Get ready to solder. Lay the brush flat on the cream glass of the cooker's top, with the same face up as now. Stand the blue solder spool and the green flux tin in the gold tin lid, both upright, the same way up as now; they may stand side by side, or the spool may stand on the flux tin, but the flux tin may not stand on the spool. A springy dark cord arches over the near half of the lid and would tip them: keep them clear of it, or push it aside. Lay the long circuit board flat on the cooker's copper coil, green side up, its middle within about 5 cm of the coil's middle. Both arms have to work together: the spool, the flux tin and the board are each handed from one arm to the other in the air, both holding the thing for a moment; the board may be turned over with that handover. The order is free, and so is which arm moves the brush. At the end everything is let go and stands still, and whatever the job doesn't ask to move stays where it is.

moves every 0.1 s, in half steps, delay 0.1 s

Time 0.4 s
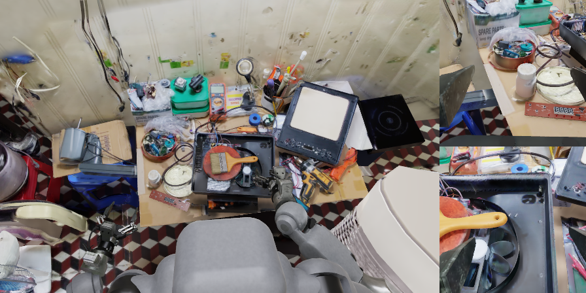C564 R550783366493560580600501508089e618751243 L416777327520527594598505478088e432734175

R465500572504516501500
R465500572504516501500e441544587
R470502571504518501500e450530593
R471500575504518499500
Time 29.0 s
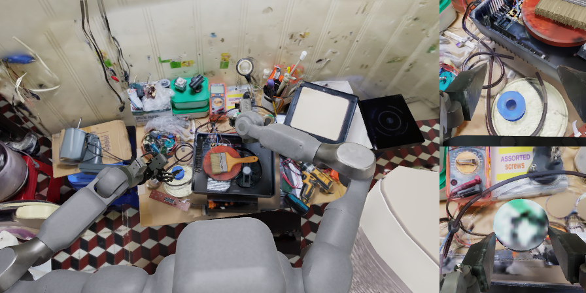C564 R524791422496582557599497511052e598701330 L460783369557565550558511419067e367713260

R462478450505462497490 L515482514506524501500
R464478449505462497490 L515482514506524501500
R466478451507462495490 L517484514504524501500
R465480447505462495490 L519484515504524501500
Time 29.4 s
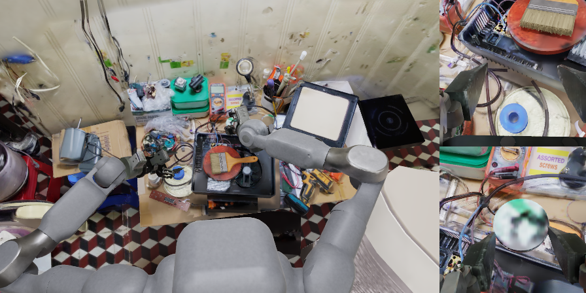C564 R517787413483580557592493537052e604697327 L464780371565564541542514411067e368715265

R465480447505462495490e516454491 L521484517504524501500
R466478449505462495490e512446492 L521486517504524501500
R468478450505462495490 L521486517506522501500
R468478450507462495490 L521488517506522501500
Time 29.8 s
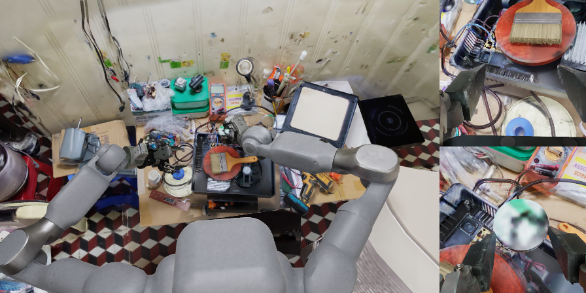C564 R509783403470579553579489561052e607690325 L469777373571564530525517405067e371718273

R468480450507462495490 L523488515504524501500
R467482447505462495490e498448498 L523488517504524501500
R466480449505462495490e492440500 L523486517504524501500
R468478452508462494490 L523486517504524501500
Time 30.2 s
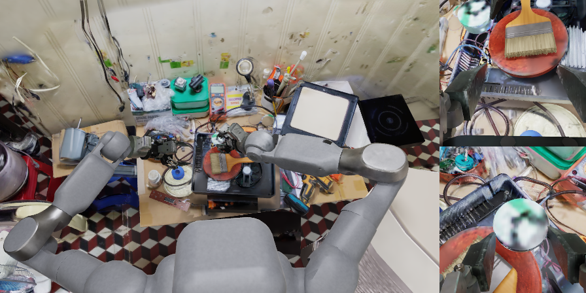C564 R503780393459579546559484579052e609684324 L474774374575564519507520402067e375720282

R482484471505478497490 L511492513504512501500e519514527
R481488473502480498490 L510494512503510503500e518514522
R480486471503478497490e485460501 L513494507502514500500
R478486470505478497490e483454502 L520486513502514498500
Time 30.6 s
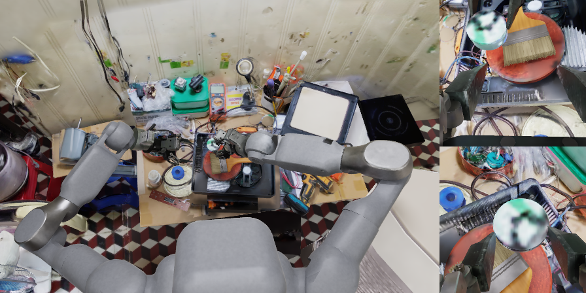C564 R498778386453579540543481588052e608678323 L477773376576565511495522403067e379722288

R485490482505486497490 L506494512502506500500
R491494486502488498490 L506496508502506500500
R487492483502486498490 L507498504502508500500
R487490485502488498490e487474501 L509494506502508500500
